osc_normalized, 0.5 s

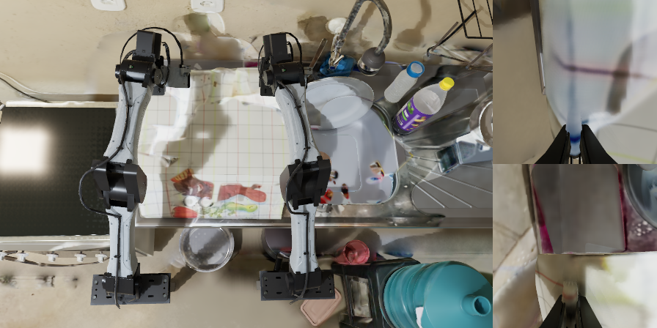R 573 -151 152, 48 2 -87, -88 1 -48, 9. L 572 168 151, 49 1 -87, -87 0 -49, 9. Camera 0 -4 1148, 30 -7 -95, -2 -100 7

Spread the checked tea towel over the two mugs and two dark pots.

[-0.004, 0.004, -0.005, 0.000, 0.006, 0.009, 1.00, 0.002, -0.001, -0.008, 0.007, -0.002, 0.008, 1.00]
